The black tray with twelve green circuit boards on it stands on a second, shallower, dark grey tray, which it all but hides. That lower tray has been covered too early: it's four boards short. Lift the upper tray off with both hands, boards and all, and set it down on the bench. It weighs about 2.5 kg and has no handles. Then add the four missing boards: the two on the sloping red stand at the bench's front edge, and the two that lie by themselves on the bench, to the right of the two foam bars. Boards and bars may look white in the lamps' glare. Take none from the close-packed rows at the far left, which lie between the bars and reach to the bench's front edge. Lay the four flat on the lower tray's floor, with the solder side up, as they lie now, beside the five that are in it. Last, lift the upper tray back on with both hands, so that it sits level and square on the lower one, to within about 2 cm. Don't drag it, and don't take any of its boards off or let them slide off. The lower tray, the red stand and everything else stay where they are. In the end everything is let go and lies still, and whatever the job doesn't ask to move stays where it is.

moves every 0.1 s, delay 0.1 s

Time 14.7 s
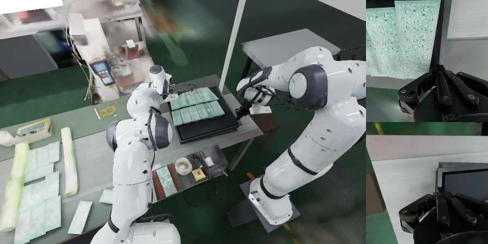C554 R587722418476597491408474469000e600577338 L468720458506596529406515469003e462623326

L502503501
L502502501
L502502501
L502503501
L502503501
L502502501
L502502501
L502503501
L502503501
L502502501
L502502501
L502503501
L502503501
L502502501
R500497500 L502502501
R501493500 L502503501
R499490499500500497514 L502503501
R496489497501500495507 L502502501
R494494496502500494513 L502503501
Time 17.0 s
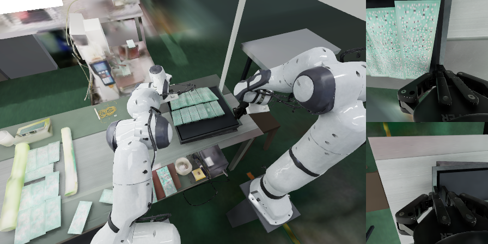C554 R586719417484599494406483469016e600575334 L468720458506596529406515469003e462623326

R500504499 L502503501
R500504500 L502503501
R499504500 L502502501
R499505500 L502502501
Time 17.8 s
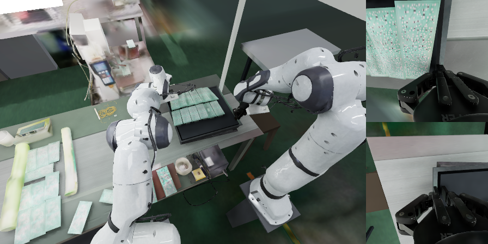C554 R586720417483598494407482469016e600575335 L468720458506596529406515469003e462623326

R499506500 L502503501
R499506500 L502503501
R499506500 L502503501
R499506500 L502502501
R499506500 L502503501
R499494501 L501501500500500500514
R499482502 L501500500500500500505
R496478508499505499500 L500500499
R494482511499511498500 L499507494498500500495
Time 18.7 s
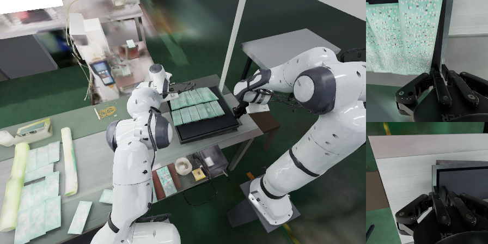C554 R585717418484599495406483471016e600575334 L468718459506595530406516469011e462622325

R491494520499515496500 L498496495
R487499525499518495500 L497482495
R485498527499518496500 L499474485497500500509
R488497526499517496500 L502478475496500500509
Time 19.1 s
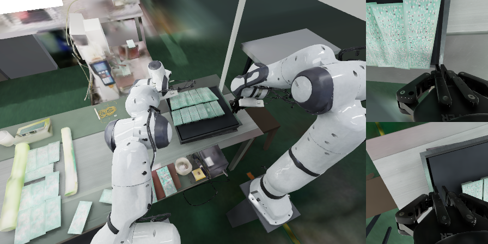C554 R581713427487599497401487493016e599576335 L467711459506595530406516469010e462619324

R493497515499511497500 L503492479497500499506
R492498517499512497500 L506501475497500499500
R490498521499517497500 L508507469497501499500
R486497529499518495500 L512505461496501499500
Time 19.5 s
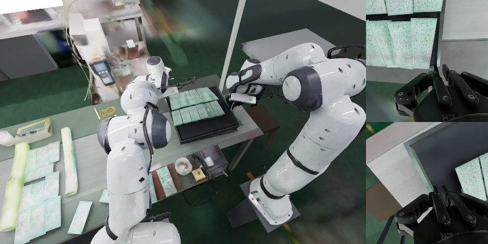C554 R577712435490599499402490514016e595578340 L469705451507596527406516469018e462609319

R485497528499518495500 L511502460496500499500
R487496527499519495500 L509504462495500499500
R489496527499519496500 L510506462496501499500
R488497527499519495500 L511506462496501499500
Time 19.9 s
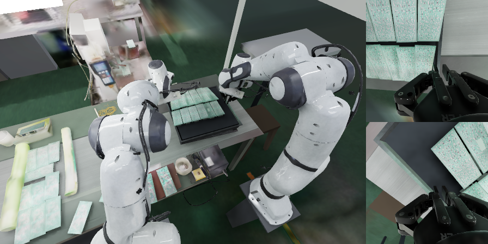C554 R570711446495600500409496541016e589583347 L474704437509597523406515469018e463599311

R487497528499519495500 L510506461496500499500
R487496527499519495500 L510508461496500499505
R488495528499519495500 L510508462496500499505
R488495528499519495505 L511509462496500499500
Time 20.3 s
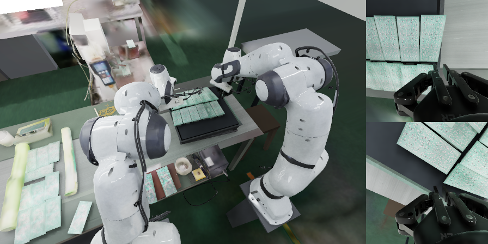C554 R564711458501600500424501565016e582589354 L479704423510598518406515469021e464591303

R487496527499518495505 L510509462496500499500
R487496527499518496500 L509510463496500499500
R488496526499518496500 L509510465496501499500
R490496523499518496500 L508510469497501499500
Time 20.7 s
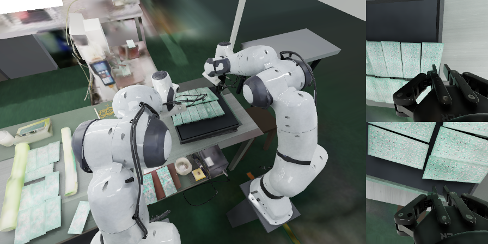C554 R559710467506600498441505581020e577597360 L483705411511598514406516469023e465586297

R491497520499518495500 L508510470497500499500
R493498518499515496500 L506510472
R493498517499512497500 L506510474497500500500
R494499517500506499500 L505510476
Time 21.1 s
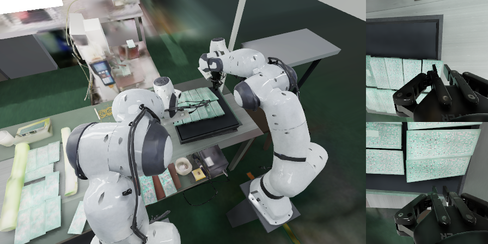C554 R555710476511599494465509593020e572608368 L487707399513599511406516469023e466582291

R495499518 L506510477497500499500
R495500517 L505509479
R494501515 L504508480497500499500
R495501514 L503508482
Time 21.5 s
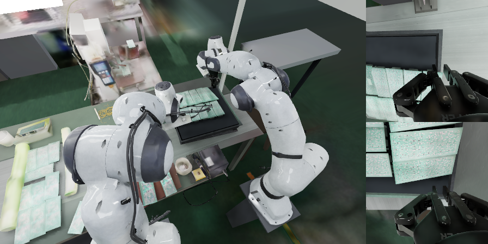C554 R553710483511599494468509594020e572616373 L489708392514599509406516469023e466580288

R496501512 L503508482
R497500511 L503508484498501500500
R497500510 L503508485
R498499507 L502506490
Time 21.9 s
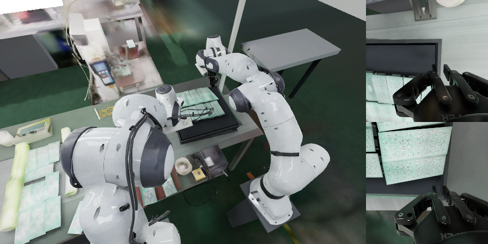C554 R551712488511599494468509594020e573624377 L491710387514599507406516469023e467579286

R498500505 L501506490
R498500506 L501506489498500500500
R498500506 L501507489
R499500506 L501506489
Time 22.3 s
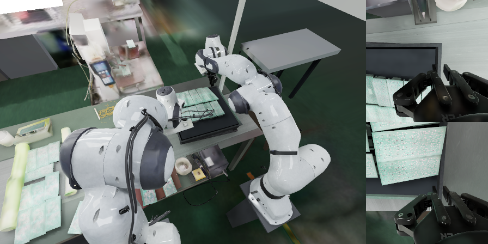C554 R551713490511599494468509594020e574629379 L492710385514599507406516469023e467579285

R498499506 L501506488
R498498504 L501506490
R499498502 L500506493
L499505496
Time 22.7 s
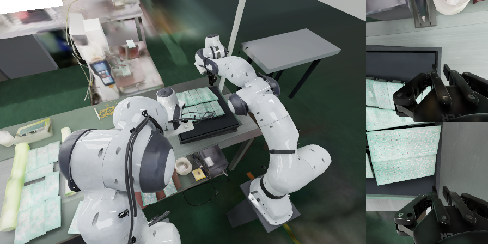C554 R550713492511599494468509594020e575634381 L492710383514599506406516469023e467578284

R499497500 L499505495
R499498499 L499505495
R500498499 L499505495
L499504497
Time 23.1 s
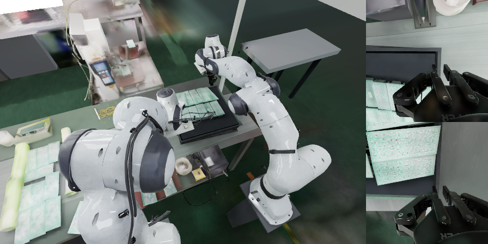C554 R550713492511599494468509594020e575634381 L492711382514599506406516469023e467578284

L500502499
L500502499
hold
hold
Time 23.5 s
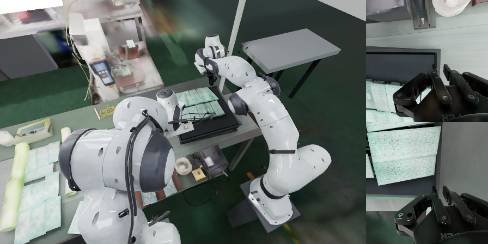C554 R550713492511599494469509594020e575634381 L492712382514599505406515469023e467579284

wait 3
R500505501 L500506500
R500510502 L499511500
R499513502 L500514500
R499513502 L500512500
R499509500 L501509500
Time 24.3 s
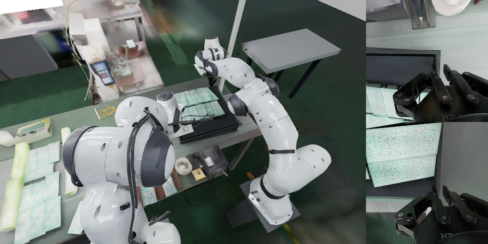C554 R550716492512599494469509594020e575635382 L492716381514599505406515469023e467580287

R499508499 L500508500
R499506499 L500506501
R499503499 L500504501
R499502500 L501502501
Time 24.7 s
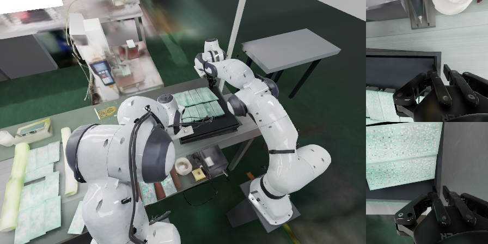C554 R550719492512599494469509595020e574636382 L492719381515599505406516469023e467581289

R499503499 L500503500
R499505499 L500503501
R499505500 L500503501
R499505500 L500503501
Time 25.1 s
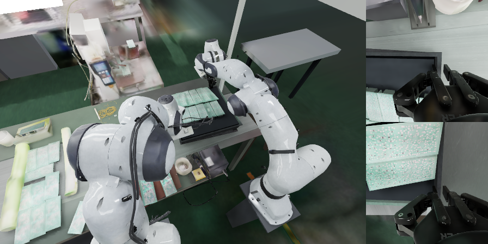C554 R551720492511599494469509595020e574635381 L493720381515599505406516469023e467581290

R499506499 L500503500
R499508499 L500503501
R499508499
R499508499
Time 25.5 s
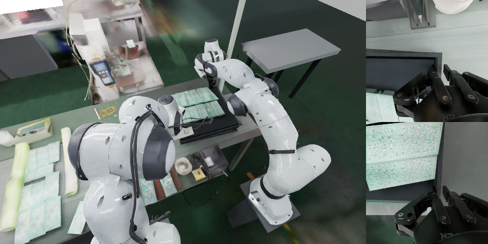C554 R551720492511599494469509595020e574635381 L493721381515599505406516469023e467582290

R499508499
R499507499
R499507499
R499508499
R499508499
R499508499
R499506499500500500493 L500502501499500500492
R499504499500500500493 L500502501499500500492
R499504500500500500490 L500502500499500500490
R499504502 L498503499
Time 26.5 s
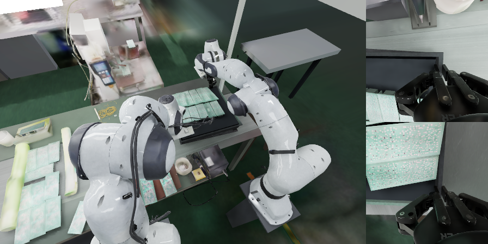C554 R551720491512599494469509595013e574635381 L493721382515599505406516469014e467582291

R499504502500500501492 L498503499500500500492
R499504502 L497503499
R499504501 L497503499
R499504502 L497503499
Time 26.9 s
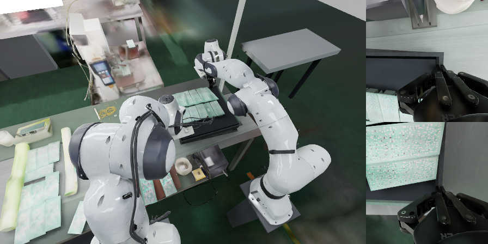C554 R551720491512599494469510595006e574635381 L493721382515599505406516469007e467582291

R499504502 L497503499
R499504502 L497503499
R499504502 L497503499
R499504502 L497503499
R499504502 L497503499
R499504502 L497503499
R499504501500500501494 L498503499500500501494
R499503500500500501494 L499502499500500501494
R500503500501500501495 L500502499
R500503499 L501502500
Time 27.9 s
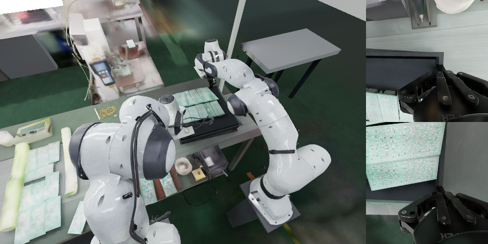C554 R551720491512599493469510595003e574635381 L493721382515599505406515469003e467582291

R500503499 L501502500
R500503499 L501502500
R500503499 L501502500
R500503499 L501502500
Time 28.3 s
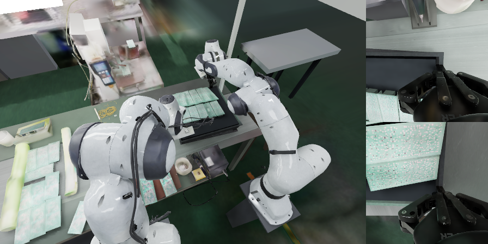C554 R551720491511599495469509595003e574632380 L493721382514599505406515469003e467582291

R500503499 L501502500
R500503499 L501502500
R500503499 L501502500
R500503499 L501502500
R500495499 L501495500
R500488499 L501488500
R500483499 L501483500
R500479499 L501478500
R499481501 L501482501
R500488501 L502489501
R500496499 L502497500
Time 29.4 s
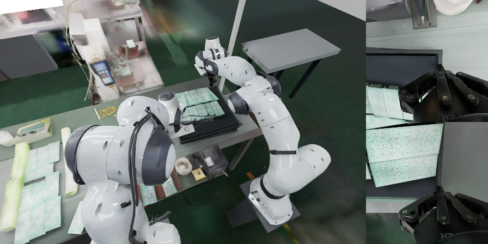C554 R550715491511599495469508595000e574631380 L493716382514599505406515469000e467580288

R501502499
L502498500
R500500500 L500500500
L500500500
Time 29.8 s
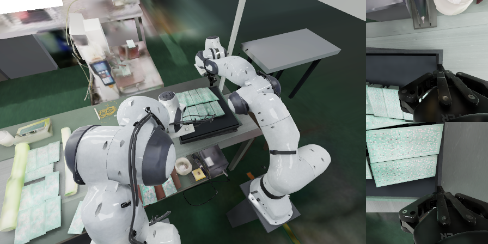C554 R551715491511599494469509595000e574631380 L493716382514599505406515469000e468580287

hold
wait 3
R503502502501500496518 L499501502507499502519
R505503503502499492518 L497502504513498504519
R505504504502499489515 L496504501517497506515
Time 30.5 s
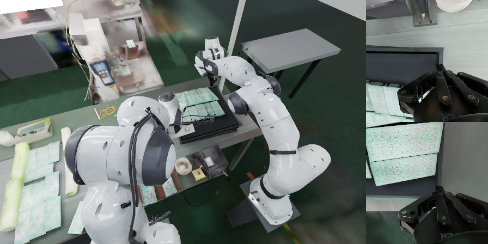C554 R552715491514599495469509595007e573632380 L493716383513599511406515469009e468580287

R505504504502499489507 L495503500516497506505
R506502504502499490500 L495502502515498505500
R507503504502499492500 L496502502513498505500
R503502502501500496500 L498503501508499503500
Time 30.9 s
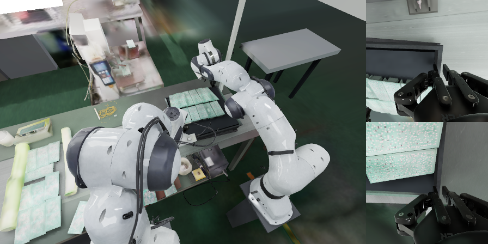C554 R554717493529596499469511594018e571638381 L491717384505594533406515469019e470579285

R501504501 L501505501
R501504500 L499505501
R500504500 L499504501
R498504500 L501503500
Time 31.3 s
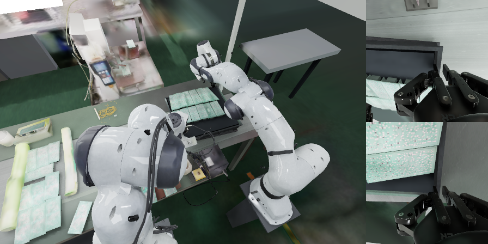C554 R555718493531595499469511595018e571640381 L491719384503593537406515469019e473580286

R499504500 L501504500
R499504500 L501503500
R499504500 L501503501
R499504499 L501503501
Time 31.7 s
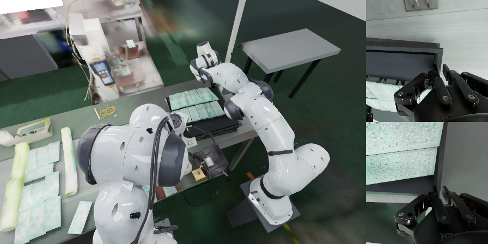C554 R555719493531595499469511594018e571640381 L491720384503593537406515470019e474581287

R499505499 L501503501
R499505499 L501503500
R499505499 L501503500
R499504499 L501503500
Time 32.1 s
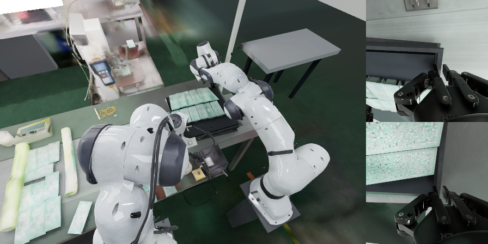C554 R555719493531595499469511594018e571640381 L491720384503593537406515470019e474581288

R499504499 L501503500
R499505499 L501503500
R499505499 L501503500
R499504499 L501503500
R499504499 L501503500
R499505499500500500493 L501504500499500500493
R499506499500500500493 L501505500499500500493
R499506500500500500489 L500505500499500500491
R499507501501499501494 L497505499
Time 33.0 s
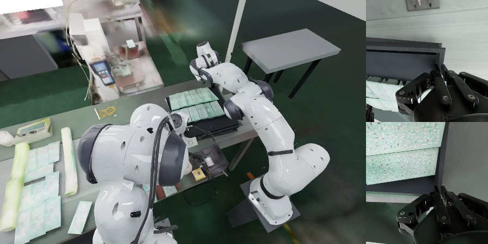C554 R555719493532595499469512594011e571640381 L492720385503593537406516470011e474581288

R499506502 L497505499499499500495
R499506502 L497505498
R499506502 L497505498
R499506502 L497505498
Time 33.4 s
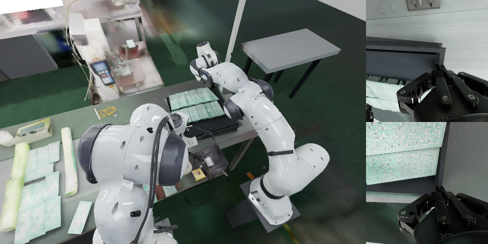C554 R555720492531595499469511594006e570639380 L492720385503593538406516469007e474581288

R499506502 L497505498
R499506502 L497505498
R499506502 L497505498
R499506502 L497505498
R499506502 L497505498
R499506502 L497505498
R499506501501500500493 L498505499499500501494
R499506500501500500493 L499505499499500501493
R499506500501500501495 L500504499
R499505500 L501504500
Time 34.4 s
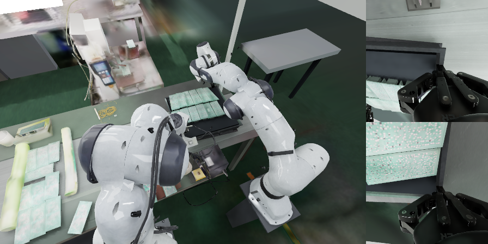C554 R555720492532595499469511594003e570638380 L492720385503593537406516469003e474581288

R499505499 L501504500
R499505499 L501504500
R499505499 L501504500
R499505499 L501504500
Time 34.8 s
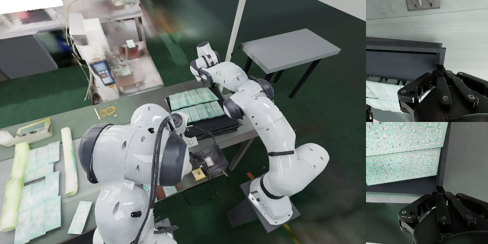C554 R555720492531595500469511594003e569637379 L492720385503593537406515469003e474581288

R499505499 L501504500
R499505499 L501504500
R499505499 L501504500
R499505499 L501504500
R499502500 L501502500
R499499500 L501499500
R499497500 L501497500
R499494500 L501494500
R499492500 L501492500
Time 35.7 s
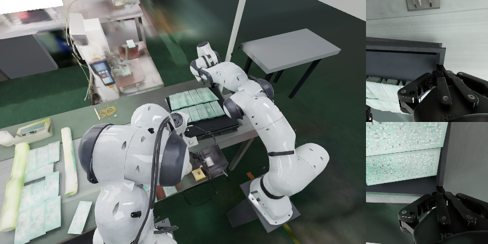C554 R555720492531595500469511594003e569636379 L492720385503593537406515469003e474581288

R499489499 L501489500
R499486500 L501487500
R500484500 L501486501
R500484501 L501487501
